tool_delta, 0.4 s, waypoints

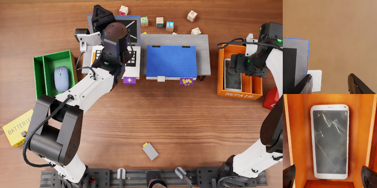R 353 810 355, -3 98 20, 99 6 -12, 77. L -146 643 486, -41 10 91, -5 -100 8, 44. Camera 902, -2 95 31, 100 2 0

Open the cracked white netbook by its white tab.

R500500500500500500499 L496497507499499502501
